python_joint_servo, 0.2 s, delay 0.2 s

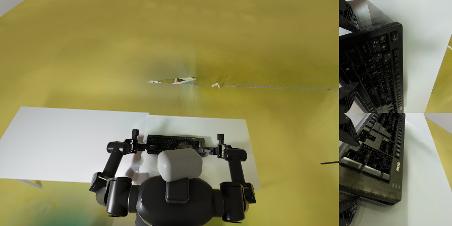R joints -13 -27 6 -83 -30 59 40, 461 -209 39, 36 66 -66, 33 -75 -57, 92. L joints -14 32 -15 -85 49 57 -23, 464 159 40, 36 -66 -66, -33 -75 57, 92. Camera -111 40 1378, 56 0 -83, 4 -100 3
right.servo_j([-0.226, -0.480, 0.098, -1.445, -0.525, 1.031, 0.704])
right.gripper.move(0.092)
left.servo_j([-0.240, 0.559, -0.255, -1.484, 0.856, 0.997, -0.396])
left.gripper.move(0.092)

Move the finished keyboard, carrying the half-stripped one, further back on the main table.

right.servo_j([-0.251, -0.483, 0.128, -1.375, -0.510, 0.969, 0.757])
left.servo_j([-0.256, 0.558, -0.281, -1.426, 0.832, 0.943, -0.460])
